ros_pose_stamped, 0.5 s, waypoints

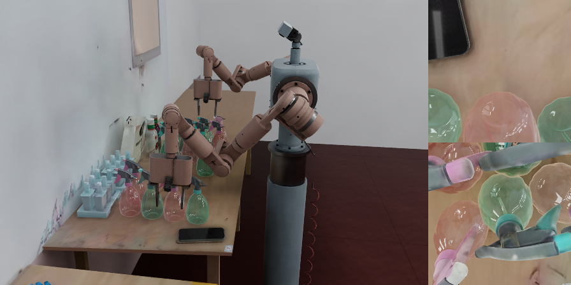R 428 -405 226, 2 2 -100, 100 -2 2, 82. L 435 434 124, 5 4 -100, 100 3 5, 82. Camera 87 1769 861, 13 -93 -34, -99 -14 0
right_pose: {position: {x: 0.4281, y: -0.4049, z: 0.2263}, orientation: {x: 0.714, y: 0.700, z: 0.013, w: 0.001}}
right_gripper: {position: 0.0817}
left_pose: {position: {x: 0.4353, y: 0.4338, z: 0.1240}, orientation: {x: 0.695, y: 0.718, z: 0.031, w: 0.002}}
left_gripper: {position: 0.0820}

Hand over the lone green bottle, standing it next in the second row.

right_pose: {position: {x: 0.4761, y: -0.2463, z: 0.2625}, orientation: {x: 0.807, y: 0.560, z: 0.183, w: 0.045}}
left_pose: {position: {x: 0.4353, y: 0.4338, z: 0.1240}, orientation: {x: 0.696, y: 0.717, z: 0.030, w: 0.001}}
